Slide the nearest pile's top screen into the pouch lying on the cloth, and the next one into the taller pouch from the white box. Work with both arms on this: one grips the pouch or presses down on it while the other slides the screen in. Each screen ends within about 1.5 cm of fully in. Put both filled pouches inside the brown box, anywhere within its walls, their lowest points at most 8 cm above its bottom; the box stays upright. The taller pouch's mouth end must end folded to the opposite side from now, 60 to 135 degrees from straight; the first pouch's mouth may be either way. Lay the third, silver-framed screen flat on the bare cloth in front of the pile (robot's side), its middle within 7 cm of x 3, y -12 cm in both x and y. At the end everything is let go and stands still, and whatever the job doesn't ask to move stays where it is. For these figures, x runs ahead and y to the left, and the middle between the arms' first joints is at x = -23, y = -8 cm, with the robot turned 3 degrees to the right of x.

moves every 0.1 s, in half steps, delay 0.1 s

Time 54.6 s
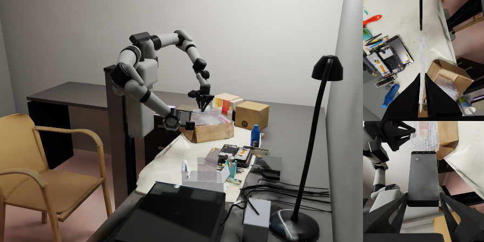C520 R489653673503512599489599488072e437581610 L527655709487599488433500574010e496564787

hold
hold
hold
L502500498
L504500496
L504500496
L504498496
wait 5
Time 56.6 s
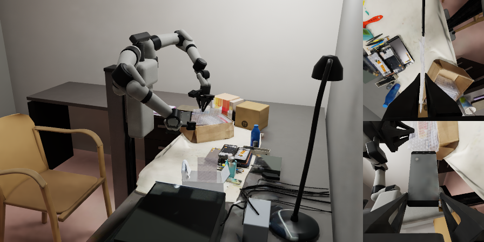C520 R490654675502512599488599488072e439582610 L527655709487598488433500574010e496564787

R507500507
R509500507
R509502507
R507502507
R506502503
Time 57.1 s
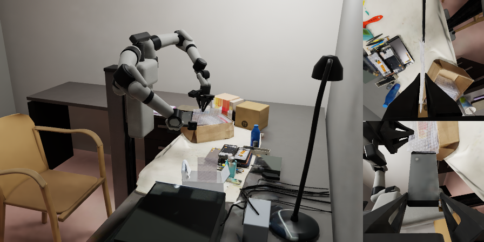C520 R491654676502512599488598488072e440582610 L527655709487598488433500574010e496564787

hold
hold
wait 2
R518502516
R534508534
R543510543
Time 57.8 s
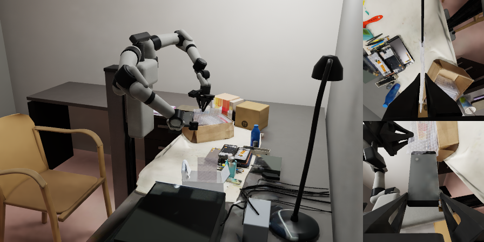C520 R495655679503513599488599488072e443584610 L527654709488599488432500574010e496564787

R542510543
R538510538
R530508534
R525506525
R515504514
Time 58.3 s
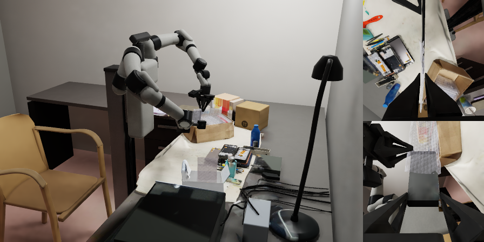C520 R504657688502512599488599488072e452589612 L527654709487599488433500574010e496564787

R513504511
R513504511
R513502513
R511502511
R509504509
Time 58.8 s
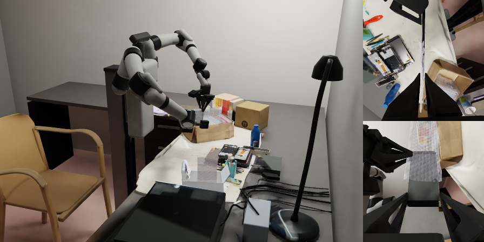C520 R507658691502512599488599488072e455591613 L527654709487599488433500574010e496564787

R509504511
R509502511
R509500509
R504500504e500512498
Re496512496
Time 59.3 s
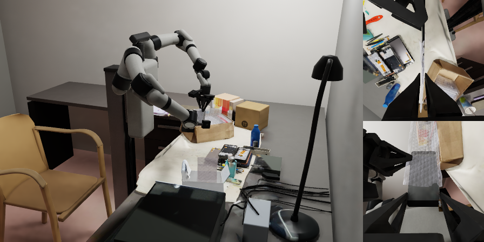C520 R510658693503512599488599488072e457593613 L527654709488599488432500574010e496564787

hold
R494502497
R496500500
R496500500
hold
hold
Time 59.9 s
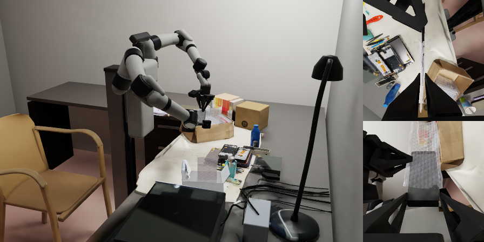C520 R510658693503512599488599488072e457594613 L527654709488599488432500574010e496564787

hold
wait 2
R500500500500500502517
R500500500500500502517
R500500500500500500515
hold
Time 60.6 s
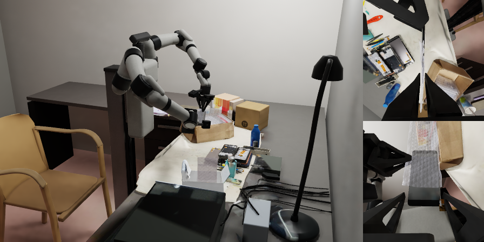C520 R509659693502513599488598488087e457594613 L527654709488599488432500574010e496564787

hold
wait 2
R501496470
R501492440
R503496436
R505496434486504498500
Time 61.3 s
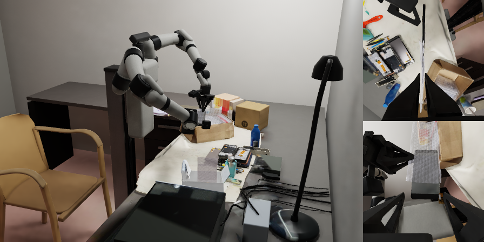C520 R509658685502512599488599488087e455592612 L527654709488599488432500574010e496564787

R508488432476502497500
R510488449480502496500
R514490449476504495500 L503484512491494509491
R513492441468504496500 L504466523480486520491
R516484425462504494500 L512462538480482520491
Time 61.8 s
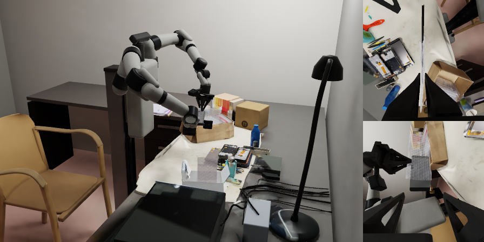C520 R511655672504531595490595469087e451584612 L527651710481596481430501572010e494564789

R517484423462504494500 L511470542484484516491
R514486425462504496500 L506478541489490513491
R514486427462504496500 L509480543491490509491
R514488427462506494500 L509482543493490507491
R514490425462506494500 L509482543493490505491
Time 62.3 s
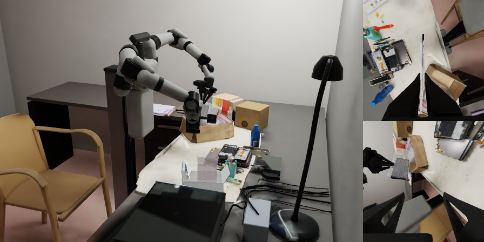C520 R515652655510559580494580441087e447574613 L529645719474591469423501564010e485564796

R512494425462504496500 L509482541493492505491
R514494425462504496500 L509482543493492507491
R512498427462504496500 L509482541491490507491
R512502427462504494500e490488501 L507484543491490505491
R512504425462504494500e490492501 L507486541491488507491
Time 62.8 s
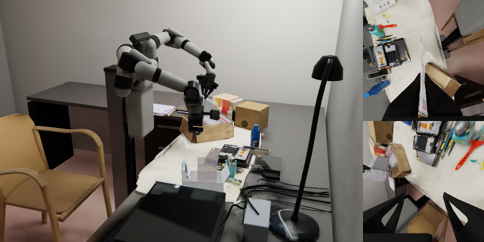C520 R519651637515581556495557418087e444569615 L531641729473588460419501558010e478563799

R514504425464506494500 L508488539491484511491
R514510429464504494500 L506494537489480513491
R516508425462504494500 L506496537486478515491
R514512427462504496500 L504500537484474516491
R514514427462504494500 L504502535484472518491
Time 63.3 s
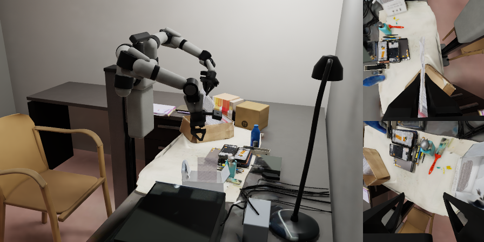C520 R522654619521594527493529405087e443567615 L533639737472579446410497543010e473563802

R516518431464502494500 L504504533484470518491
R514518429464504496500 L504504533484470518491
R516518431462504496500 L504504535482472516491
R513520433462502496500 L506506535482472516491
R512524433464502496500 L506506535484470518491
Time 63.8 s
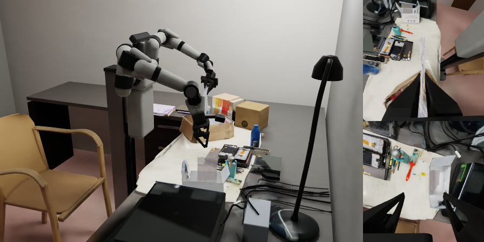C520 R527657601528596495491497400087e445568616 L535639745477565428403487519010e470564803

R510526431466504496500 L504504533484470518491
R504518460480504500500 L504502533484470518491
R499510488494500501500 L504504535484472518491
R502502500 L502506534482472518491
Re509486513 L502506534482470518491
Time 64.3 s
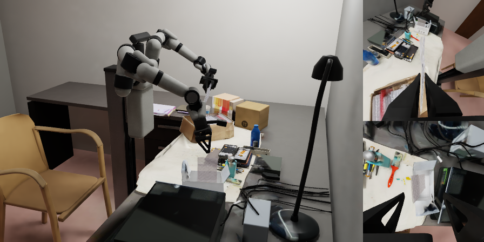C520 R528660593529594480489483402087e448570616 L537640752489550414404473497010e468564803

Re510484515 L502504534484472518491
R506494501 L504502535484472518491
R510488501 L504502533484474516491
L499506528488478517491
R496504498 L499504524490482513491
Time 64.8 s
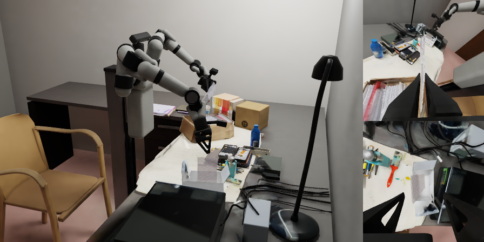C520 R528660593529594480490482402087e449568617 L539640759504536407411458480010e466565804

L498502514493490507491
Re509486513 L498504514495492506491
Re510486515 L500502514493490507491
R504494500 L500502516493488509491
R506494503 L498502518493488509491
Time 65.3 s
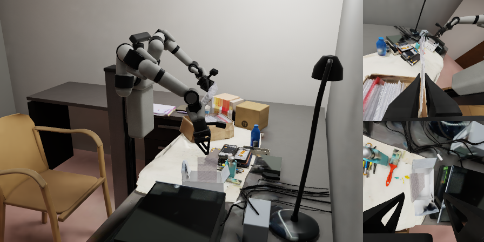C520 R528660593529594480490482402087e450567619 L540641761511531406416452474010e466565804

L498502516493488509491
R496502498 L497502512495492506491
L495502506
Re507492509 L498500504
Re505492509
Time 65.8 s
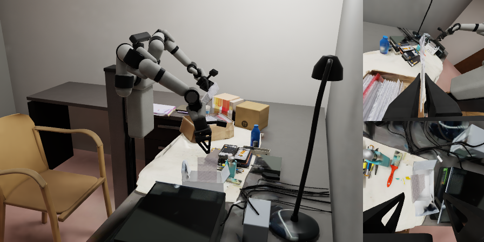C520 R527661593528594480490483402087e450567619 L540641763515529405419448471010e466565804

R502498500
R504498500
hold
hold
hold
hold
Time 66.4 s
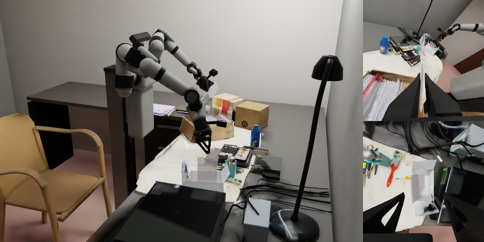C520 R528660593529594480490482402087e451566620 L539641763515529405419448472010e465565804

hold
hold
hold
hold
R500520500 L500530502
R500540500500496500500 L498560504
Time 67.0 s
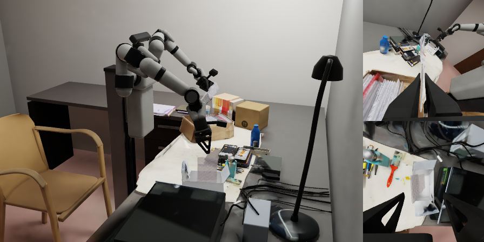C520 R529660592530593480490482402087e451567620 L540642765516529406419449470010e468566804

R498554502500494502500 L496576500
R492554501 L499574494
R494542501 L503574494
R496534502 L501574492
R496536500 L501568492
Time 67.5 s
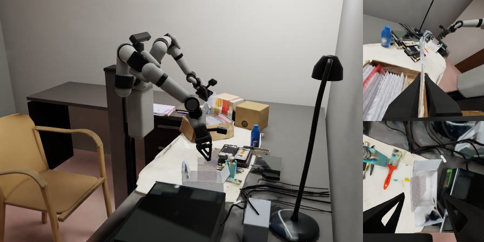C520 R529670593530593481492483402087e454570619 L538660765515528405420448472010e479573803

R494536499 L503558494
R494532499e515508506 L505546494
R494522497e513502508 L505532494
R498508498500498500480 L506526497
R508492497500500498480 L508522497
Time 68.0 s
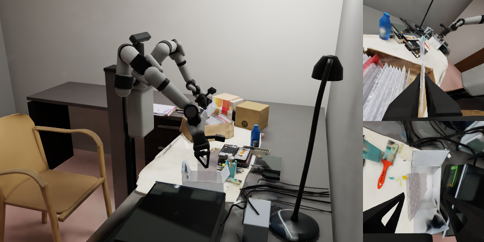C520 R527677592529594481493483402078e456573619 L538671765515528405420447472010e486580803

R503494492500500500489 L507520495
R501496490500500500479 L507510495500500498515
R501496492500500500479 L505506494502500500515
R501496488498500500467 L503504494502500500513
R499496488500500500479 L504502496
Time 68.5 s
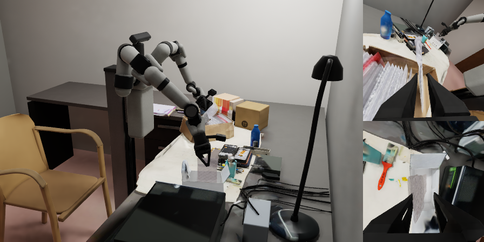C520 R528676590529594481492483402033e457573620 L538673765515528405420447471023e487582802

R499496488500500500467 L504502496
R499496488500500500479e505494507 L505502494
R499500494500500500487e505496507 L502502496
R500500498498498500487
R502500502500498500488
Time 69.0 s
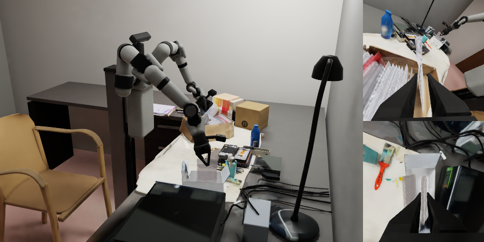C520 R528675588529594481492482402013e457572620 L538673765515529405420447471023e487582802

hold
hold
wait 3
R500470502 L498492522
R500440502 L493482544
R504420500 L490476557
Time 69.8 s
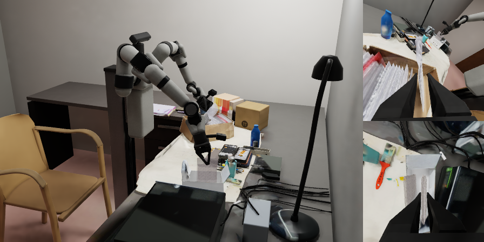C520 R528670589529594481494482402013e456570621 L538672767514529405419448472023e487582802

R499450494 L491484543
R496454498 L492484539
R494444503 L487480545
R498422498 L490476557
R502446496 L491486541
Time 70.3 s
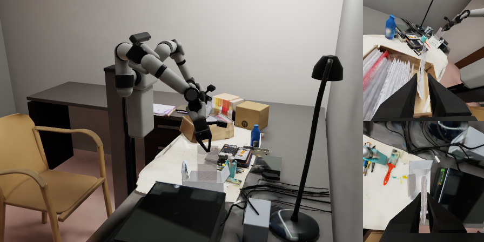C520 R528655588529594480494481402013e451562624 L537667779514529405419448472023e484579803

R500440500 L491462529500504498500
R495418506 L489432525500510496500
R500420514503498494490 L496414520503512490500
R505448527503494488490 L501416508505512491500
R494484534507492491490 L497422494503514492500
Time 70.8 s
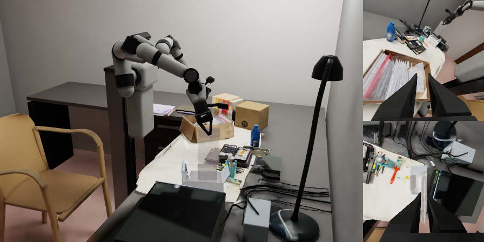C520 R529638592533593482495483402013e445555627 L536654784509532406416451475023e478572804

R492496517504496496490 L498448496501508494500
R493498527505494491490 L497448492503510492500
R494506554508488485490 L492440481505518492500
R489508545507492489490 L496442483503514490500
R489506541507492489490 L501454476505516489500
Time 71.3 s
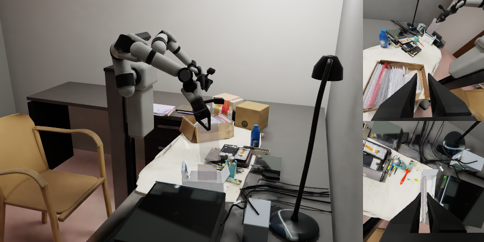C520 R528640603541591492504489401013e438553626 L537639780502535406410460483023e470566804

R494504554508488483490e457508487 L490466461507522491500
R491508543507490489490e467508486 L496476467505516492500
R494506538507492489490 L502480460505518489506
R494510554508488483490 L498494449510522487506
R491512547507490489490 L497494457505518491500
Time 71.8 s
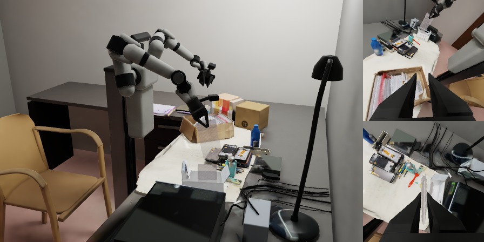C520 R528641617553585503514495401013e431554624 L535636770488542410406467497028e467564804

R490510539507492491490 L501496452505518489505
R495504548508490485490 L498504441510524487504
R491510547507490491490 L498498447505520489500
R491510541507490489490 L500498444504520486500
R496508552510488483490e479518486 L499504439508524485500
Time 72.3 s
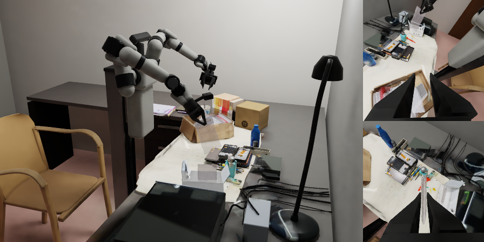C520 R527641628562578512523497403013e427555623 L535636758479550416404476510032e469564803

R487514547509492491490e484518484 L498502447505520489500
R489514545509492491490 L500498444505522489508
R498506554508488483490 L499504439510524487508
R495510548507490489490 L500500448505520489500
R487518543509492493490 L498500443505522491500
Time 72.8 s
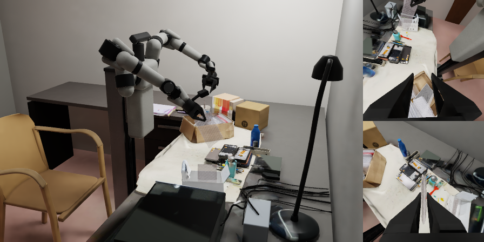C520 R526644643567569526535501406013e425558621 L535636743468557425406485529039e474565802

R492510553510488487490 L498506441510524487500
R489512547507490491490e498522484 L498500447505520489500
R489516545507492491490e502526482 L496498443503520490507
R494512552510490485490 L500504442510522487507
R493512545509492491490 L498500447507520489500
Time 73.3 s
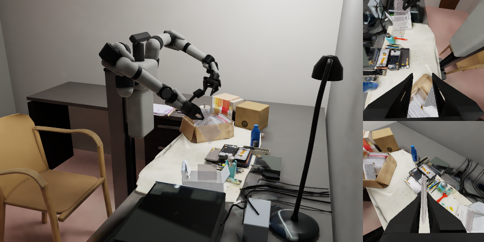C520 R525644655572558537545502411013e426562618 L535638731462567436410492544045e481566800

R491516547509492493490 L496498441505522489500
R493510562510486485490 L499506439510524487500
R488516553509488491490 L500504450505520491500
R490516551509490493490e520532482 L496500443505522491507
R495510562510488487490e528538481 L498506441510524487507
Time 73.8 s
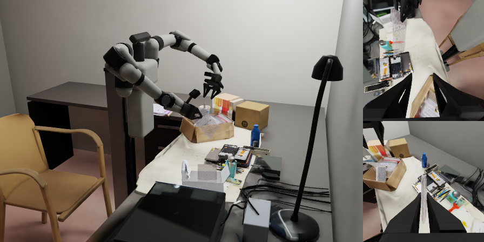C520 R524647667573549548554502416013e431567616 L535639718458574448420497559048e490567795

R492510549509490491490 L498502447505520491500
R490514549509490491490 L496500445505520491504
R493510560510488485490 L498506441510524487500
R490516551509490493490 L498502447507520491500
R493518547507490493490 L497498475502510496500
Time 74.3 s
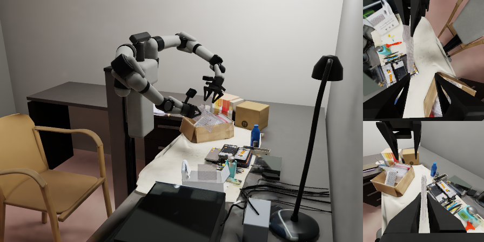C520 R522648682571537560564502423013e439574613 L535639703458582460433501574055e498568789

R496512558508486485490e539554490
R492514549509490491490e527548489 L501502506
R496508518506498499490 L499502506
L499502506
L490518497500500502496
